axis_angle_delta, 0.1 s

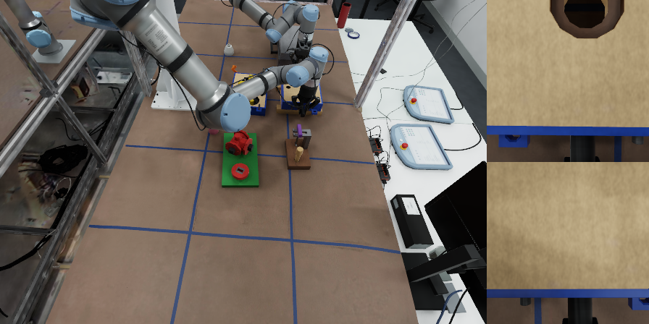R 662 -185 90, 0 -1 -100, 100 -1 0, 22. L 665 176 89, -1 0 -100, -100 1 1, 22. Camera 421 -1147 986, -3 58 -82, 100 6 1

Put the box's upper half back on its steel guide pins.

right position: -0.2 0.0 2.3; rotation: 0.98 -0.10 0.17 0.3; gripper: 0.0
left position: -0.2 0.0 2.4; rotation: -0.85 -0.37 -0.38 0.2; gripper: 0.0
